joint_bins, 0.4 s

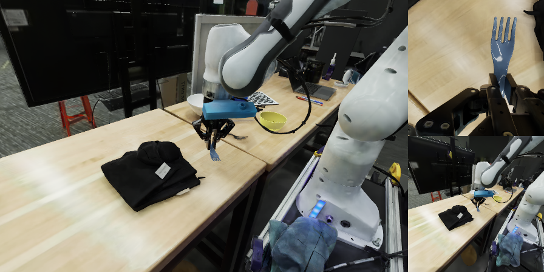R joints -4 -17 22 -163 11 147 47, 349 96 75, 0 0 -100, 63 78 0, 15. Camera 42 587 458, 48 -70 -52, -80 -60 7

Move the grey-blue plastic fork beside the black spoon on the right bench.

117 109 108 113 125 124 107 0
